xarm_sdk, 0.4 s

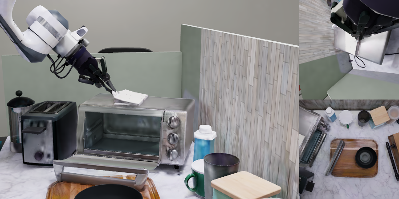R 534 430 242, 68 3 -73, -70 30 -65, 9. Camera 410 -976 551, 18 96 -24, 98 -18 1
arm.set_servo_cartesian([533.7, 429.8, 241.8, -138.5, 13.0, -102.0])
arm.set_gripper_position(87)

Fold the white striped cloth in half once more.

arm.set_servo_cartesian([528.4, 422.4, 246.5, -133.1, 10.7, -100.1])
arm.set_gripper_position(0)
